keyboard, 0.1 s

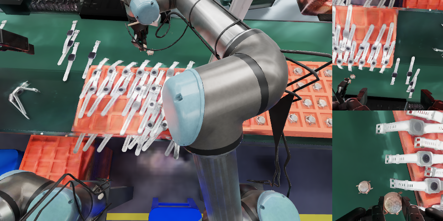R -111 607 587, 0 100 0, -31 0 -95, 32. L -370 321 297, 1 87 49, -100 0 1, 88. Camera 737, 0 92 39, 100 1 0

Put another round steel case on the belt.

R> a5 f13 w10 x22
